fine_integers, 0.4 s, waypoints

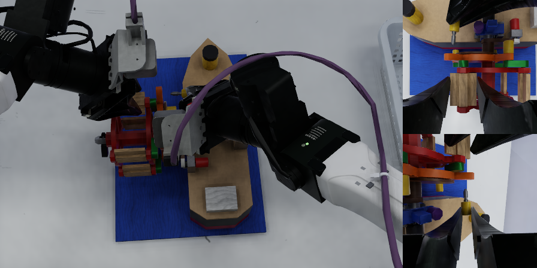R 344 19 160, 42 77 -49, 69 9 72, 12. L 334 100 171, 9 -78 -62, -100 -8 -4, 34. Camera 4 4 860, 37 0 -93, 2 -100 1
34423,1916,15976,-13893,-22810,-15611,1225,33393,10041,17059,17644,-16531,8880,3421

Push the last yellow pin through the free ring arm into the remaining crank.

34233,2121,16555,-13677,-22693,-15811,0,32950,10181,16557,17876,-16444,8516,3486
